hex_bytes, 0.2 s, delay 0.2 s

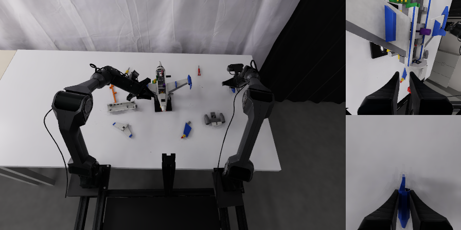R 363 890 704, -4 92 39, 99 -1 12, 17. L -91 780 549, 74 67 2, 67 -73 13, 16. Camera 918, 2 87 49, 100 -2 0

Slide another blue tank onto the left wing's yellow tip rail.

8A972072D74A8FA6B8FFF6C789E78C7A07FB633D6D
